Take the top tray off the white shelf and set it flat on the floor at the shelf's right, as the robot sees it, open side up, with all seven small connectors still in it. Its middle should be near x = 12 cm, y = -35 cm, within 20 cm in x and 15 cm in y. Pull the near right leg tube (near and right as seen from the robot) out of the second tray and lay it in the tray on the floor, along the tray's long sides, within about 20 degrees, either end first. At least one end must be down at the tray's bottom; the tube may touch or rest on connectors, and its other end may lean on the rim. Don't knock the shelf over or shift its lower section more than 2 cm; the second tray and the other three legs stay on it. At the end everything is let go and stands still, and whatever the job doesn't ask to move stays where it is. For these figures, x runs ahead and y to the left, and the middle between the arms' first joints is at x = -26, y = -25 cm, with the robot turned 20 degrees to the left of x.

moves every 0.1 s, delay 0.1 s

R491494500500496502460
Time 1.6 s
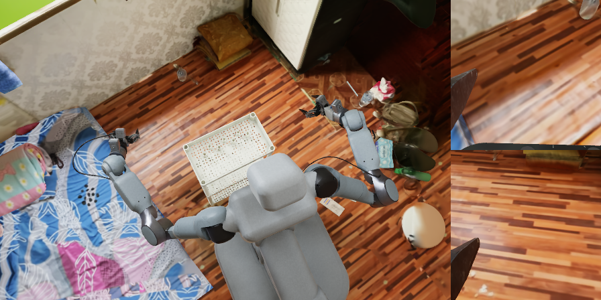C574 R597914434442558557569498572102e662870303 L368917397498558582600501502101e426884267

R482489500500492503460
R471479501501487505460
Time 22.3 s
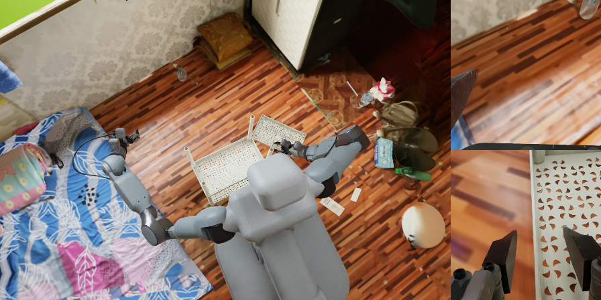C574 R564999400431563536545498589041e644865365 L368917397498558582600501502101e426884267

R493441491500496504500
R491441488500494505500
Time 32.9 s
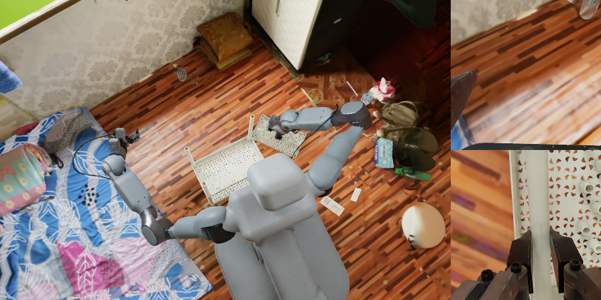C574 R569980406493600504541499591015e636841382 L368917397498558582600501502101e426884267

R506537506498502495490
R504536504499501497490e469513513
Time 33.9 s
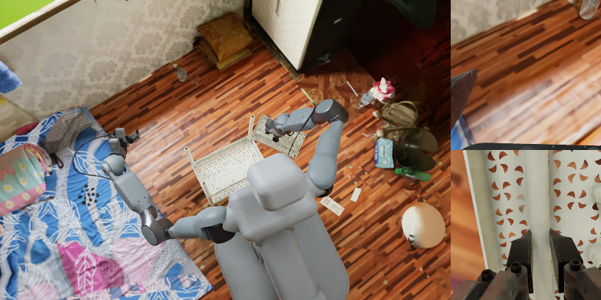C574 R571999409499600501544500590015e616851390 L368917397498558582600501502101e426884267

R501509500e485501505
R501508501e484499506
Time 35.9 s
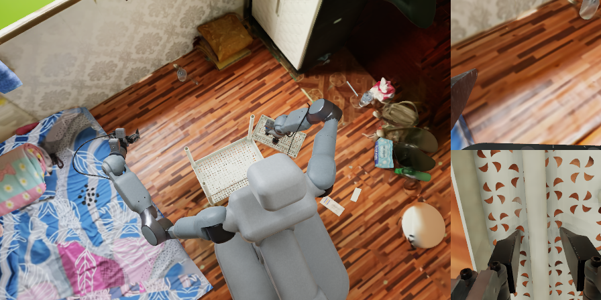C574 R571999409500600501544499590038e610851392 L368917397498558582600501502101e426884267

R501459499503500507500e531464499
R501449497506500512500
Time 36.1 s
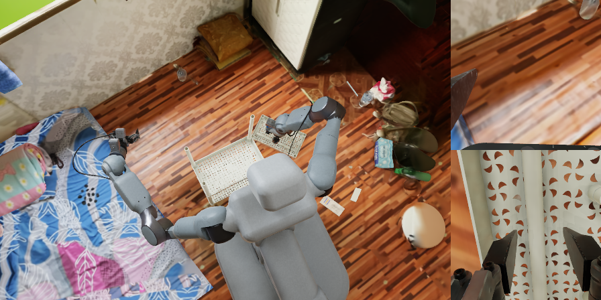C574 R571999410497600503544499590041e614846392 L368917397498558582600501502101e426884267

R504452493506500513500
R499459490505499514500
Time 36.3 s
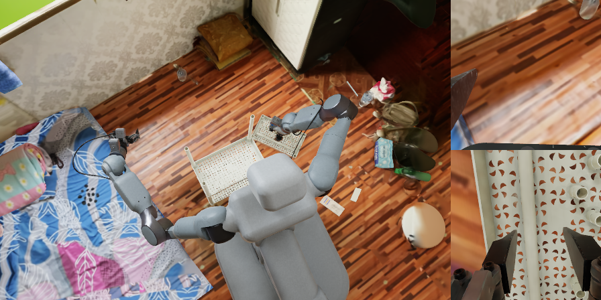C574 R572991411488599508544498590041e624838390 L368917397498558582600501502101e426884267

R498478493503500508500
R501494495e512499493
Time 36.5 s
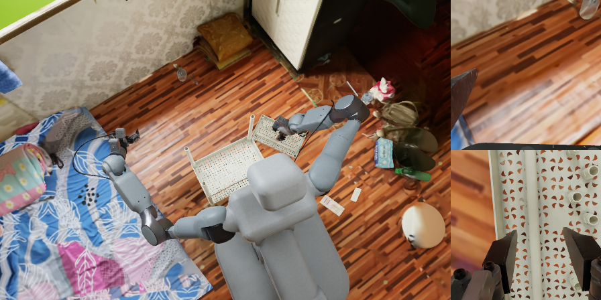C574 R572984410479597512544499590041e632833386 L368917397498558582600501502101e426884267

R498499497e504502498
hold
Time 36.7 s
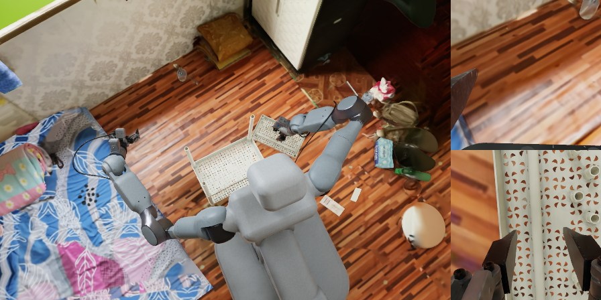C574 R572983409478597512544499590041e634833385 L368917397498558582600501502101e426884267

hold
hold
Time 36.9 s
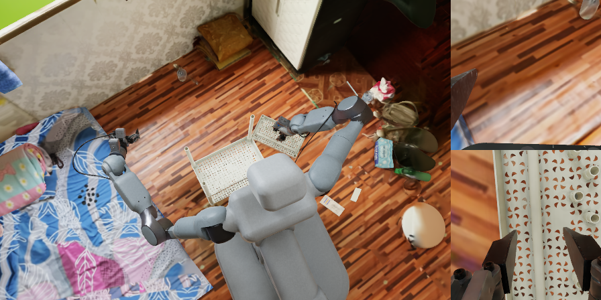C574 R571983409478597512544499590041e634833385 L368917397498558582600501502101e426884267

hold
hold
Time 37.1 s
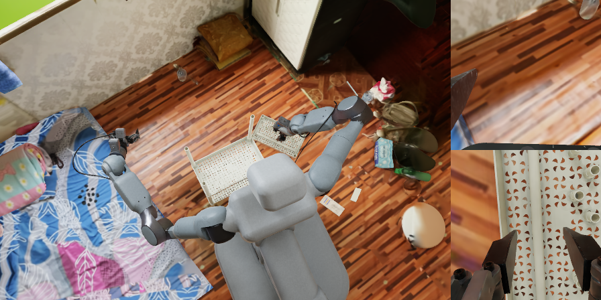C574 R572983409478597512544499590041e634833385 L368917397498558582600501502101e426884267

hold
hold
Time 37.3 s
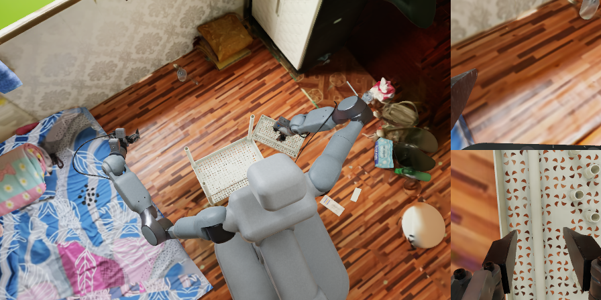C574 R572983409479597512544499590041e634833385 L368917397498558582600501502101e426884267

hold
hold
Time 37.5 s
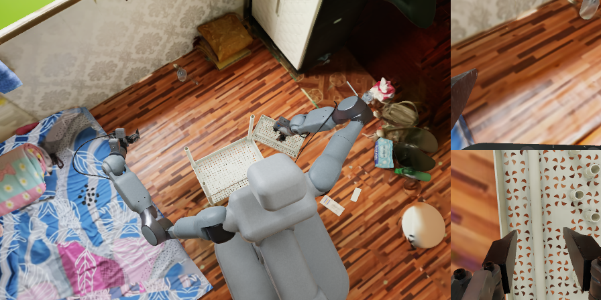C574 R572983409479597512544499590041e634833385 L368917397498558582600501502101e426884267

hold
hold
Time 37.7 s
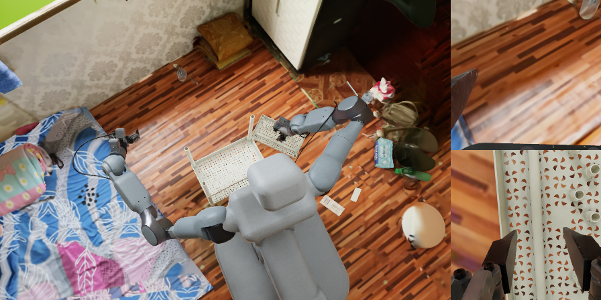C574 R572983409479597512544499590041e634833385 L368917397498558582600501502101e426884267

hold
hold
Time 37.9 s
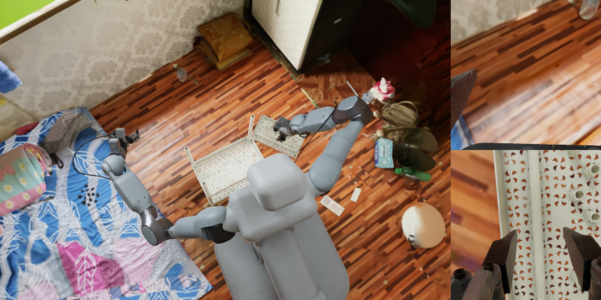C574 R572983409479597512544499590041e635833385 L368917397498558582600501502101e426884267

hold
hold
